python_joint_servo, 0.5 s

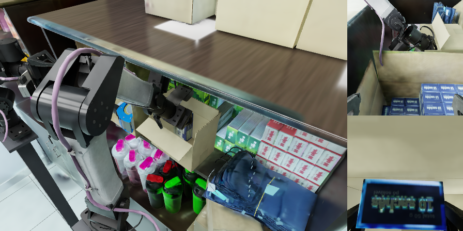R joints 21 90 46 -6 18 17, 382 -219 107, 68 -6 -73, -6 -100 3, 70. L joints -27 30 9 20 43 90, 159 100 249, 34 -94 0, 0 0 -100, 89. Camera -81 -580 611, 58 50 -65, 64 -77 -1
right.servo_j([0.369, 1.571, 0.804, -0.102, 0.309, 0.295])
right.gripper.move(0.070)
left.servo_j([-0.471, 0.520, 0.160, 0.357, 0.753, 1.572])
left.gripper.move(0.089)

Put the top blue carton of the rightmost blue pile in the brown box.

right.servo_j([0.542, 1.109, 0.562, -0.115, 0.493, 0.314])
right.gripper.move(0.069)
left.gripper.move(0.090)
